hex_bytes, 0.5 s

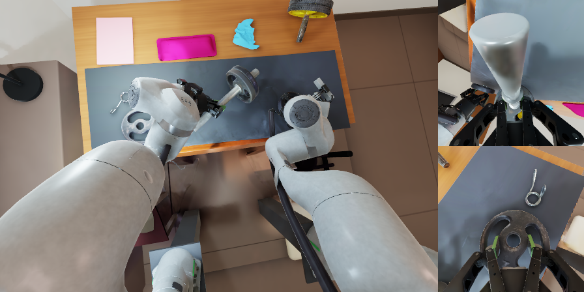R 369 694 224, 39 86 33, 64 0 -77, 63. L 50 664 214, 64 75 16, -61 37 69, 28. Camera 737, 7 99 8, 100 -7 0

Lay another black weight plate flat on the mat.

6658F692878E8037E6BD0800800800800800800FE9
